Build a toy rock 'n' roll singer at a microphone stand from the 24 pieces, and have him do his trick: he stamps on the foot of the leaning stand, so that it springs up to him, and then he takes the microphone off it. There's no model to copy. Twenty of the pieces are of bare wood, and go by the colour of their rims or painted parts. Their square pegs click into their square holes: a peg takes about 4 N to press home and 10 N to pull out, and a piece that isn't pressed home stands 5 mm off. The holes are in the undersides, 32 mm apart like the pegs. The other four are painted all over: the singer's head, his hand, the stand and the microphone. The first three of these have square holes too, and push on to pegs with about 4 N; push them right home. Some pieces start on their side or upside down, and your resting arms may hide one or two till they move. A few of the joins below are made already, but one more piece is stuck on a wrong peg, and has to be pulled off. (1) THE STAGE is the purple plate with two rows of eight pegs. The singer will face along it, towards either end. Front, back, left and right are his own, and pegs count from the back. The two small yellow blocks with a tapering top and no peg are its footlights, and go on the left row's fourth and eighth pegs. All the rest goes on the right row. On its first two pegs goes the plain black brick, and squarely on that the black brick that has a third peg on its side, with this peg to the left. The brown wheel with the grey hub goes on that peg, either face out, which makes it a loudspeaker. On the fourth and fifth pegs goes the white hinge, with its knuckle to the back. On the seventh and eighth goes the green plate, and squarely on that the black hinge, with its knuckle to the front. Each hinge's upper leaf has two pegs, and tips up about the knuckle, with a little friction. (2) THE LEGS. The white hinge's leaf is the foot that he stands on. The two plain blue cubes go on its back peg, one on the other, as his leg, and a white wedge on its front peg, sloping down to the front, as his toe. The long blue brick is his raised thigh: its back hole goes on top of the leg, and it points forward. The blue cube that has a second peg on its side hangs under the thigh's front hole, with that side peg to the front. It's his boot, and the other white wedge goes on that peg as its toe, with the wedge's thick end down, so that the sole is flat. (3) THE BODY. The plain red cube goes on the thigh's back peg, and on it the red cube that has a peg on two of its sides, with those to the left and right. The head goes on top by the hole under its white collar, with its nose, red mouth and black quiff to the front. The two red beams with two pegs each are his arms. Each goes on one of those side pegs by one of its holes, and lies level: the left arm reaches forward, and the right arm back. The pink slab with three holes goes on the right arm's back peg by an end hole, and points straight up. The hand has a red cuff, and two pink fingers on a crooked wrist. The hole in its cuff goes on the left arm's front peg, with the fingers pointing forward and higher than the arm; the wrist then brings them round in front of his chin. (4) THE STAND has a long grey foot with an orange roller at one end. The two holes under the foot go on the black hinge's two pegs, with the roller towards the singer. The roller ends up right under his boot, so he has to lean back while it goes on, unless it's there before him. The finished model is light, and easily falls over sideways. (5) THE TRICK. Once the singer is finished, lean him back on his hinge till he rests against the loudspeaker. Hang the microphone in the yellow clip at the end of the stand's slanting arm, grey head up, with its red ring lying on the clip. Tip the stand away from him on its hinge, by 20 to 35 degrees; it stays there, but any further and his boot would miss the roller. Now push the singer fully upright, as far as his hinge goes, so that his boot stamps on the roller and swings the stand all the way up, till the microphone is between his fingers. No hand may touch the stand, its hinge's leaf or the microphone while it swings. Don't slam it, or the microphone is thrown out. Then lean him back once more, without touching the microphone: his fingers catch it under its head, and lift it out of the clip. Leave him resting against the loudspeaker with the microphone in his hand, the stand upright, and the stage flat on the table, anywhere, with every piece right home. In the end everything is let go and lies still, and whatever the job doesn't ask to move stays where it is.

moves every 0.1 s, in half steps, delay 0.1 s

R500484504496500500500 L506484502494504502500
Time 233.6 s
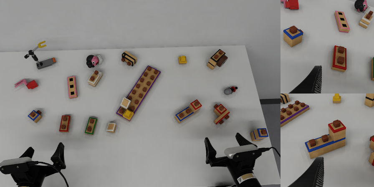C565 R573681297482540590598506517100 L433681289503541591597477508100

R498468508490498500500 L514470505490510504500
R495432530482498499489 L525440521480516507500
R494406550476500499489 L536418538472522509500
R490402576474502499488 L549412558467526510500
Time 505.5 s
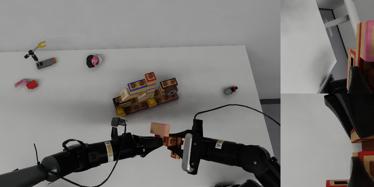C565 R528666289426560531513468594031 L522666291593525525533412466031

L502490494
L502490496
L502490496
L502490496
L502490496
L502490496
L502492496
L502492496
L502494496
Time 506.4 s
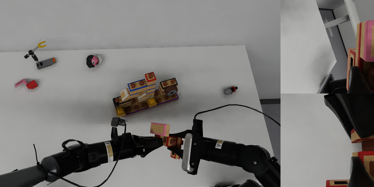C565 R528666289426560530513469594031 L522666291593525525533412466031

L502494496
L502494496
L502496498
hold
hold
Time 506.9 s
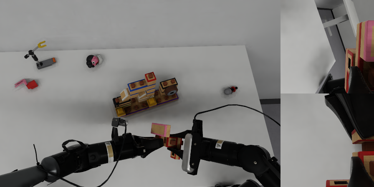C565 R528666289426560530513469594031 L522665290594525525533412465031

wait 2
R498490504502500504490 L506508496500502502490
R496480506504502506490 L514516493500504506490
R494478504504502506490 L518518491500504508490
R494478504504502506490 L518524491500504508490
R494476506504502508490 L515524489498504506490
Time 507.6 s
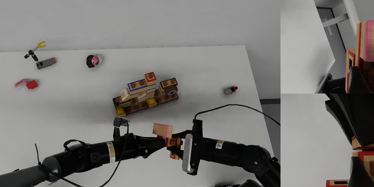C565 R528665288425559530513469594031 L524665290594526524533412465031

R492474508504502508490 L511524488498504506490
R492474506504500508490 L511524486498504506490
R492474506504502508490 L511524486498506506490
R494480506502502506490 L506520490498504506490
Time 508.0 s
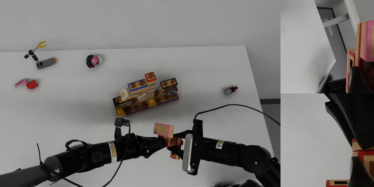C565 R528665288425559530513469594031 L524666290593526525533413465031

R496486506502502506490 L504516492498502504490
R498490506502502504490 L502514496
R500494506502502502490 L502510498498500502490
R502500506502502500490 L502508498
R504504504502502498490 L500504500498498502490
R504504504 L500504500
R504504506 L500506500
R504504506 L500506500
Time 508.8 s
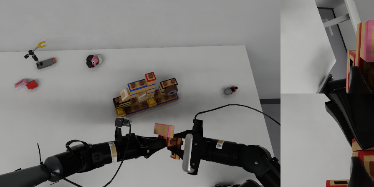C565 R528665288425559530513469594031 L524666290593526525534413465031

R504504504 L500506500
R502502504 L500504500
R502504504 L500504500
R504502506 L500504500
R504502506 L500504500
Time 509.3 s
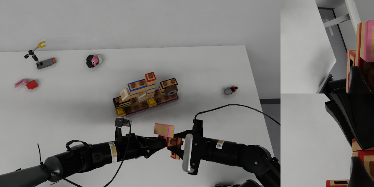C565 R528665288425559530513468594031 L524666290593526525534413466031

R504502506 L500504500
R502502504 L500504500
R502502504 L500504500
R502502504
R504502506
R504502506
R504502506 L500502500
R502502504 L500498500
R502502504 L500498500500500500520
R502502504 L500498500500500500520
R502502504 L500498500500500500513
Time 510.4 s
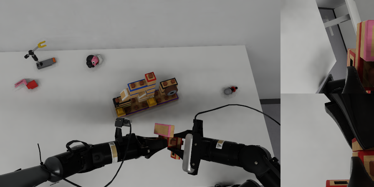C565 R528665288425559530513468594031 L524666290593527525534412466049

R502502504
R504502506
R504502506
R504502504
R502502504 L484500501
R502502504 L470500499500498502500
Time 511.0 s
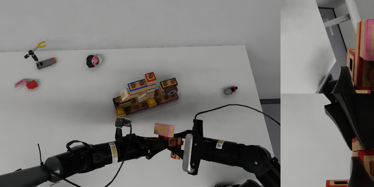C565 R528665288425559530513468594031 L524666290593526525534412466050

R502502504 L450496490
R502502504 L437496483
R504502504 L426504502506490504500
R504502506 L423512524510480504500
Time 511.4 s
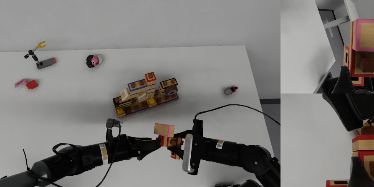C565 R528665288425559530513468594031 L516663289593526527535413466050

R504502506 L426516536514474505500
R502502504 L428516547518470507500
R502502504 L425518552518468507500
R502502504 L434518549516470509500
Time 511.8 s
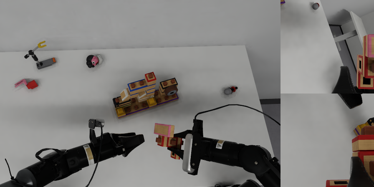C565 R528665288425559530513468594031 L504665296586525543542416465050

R502502504 L434518549515470511500
R504502504 L433518553515468511500
R504502506 L440518547514472511500
R504502506 L436520547511472515506
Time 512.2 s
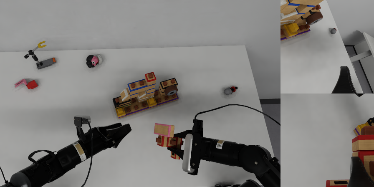C565 R528665288425559530513468594031 L493667304576526559552421467050

R502502504 L432522549511470517506
R502502504 L438522543509472514500
R502502504 L434522545509470516500
R504502506 L430522549511470519500
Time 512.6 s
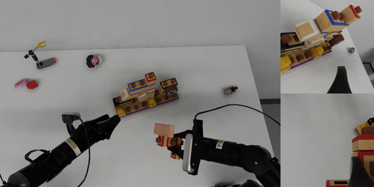C565 R528665288425559530513468594031 L484669312564526572562427471056

R504502506 L436522543509474516500
R502502504 L434522543507472518500
R502502504 L432518545507470518500
R502502504 L436516541507474518500
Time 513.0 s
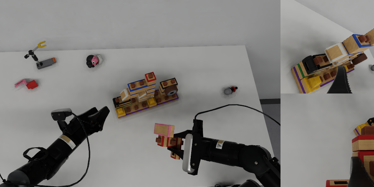C565 R528665288425559530513468594031 L473671319549528582573435479056

R504502506 L432518541505472520505
R504502506 L428520543503472522505
R504502506 L432518539503474520500
R502502504 L428520539501472520500
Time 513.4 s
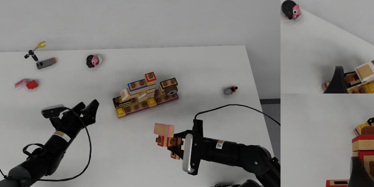C565 R528665288425559530513468594031 L462674325533532589582443490060

R502502504 L424522538499472524500
R502502504 L430518537499474522500
R502502504 L426522534497474522500
R502502504 L422528534495474524500
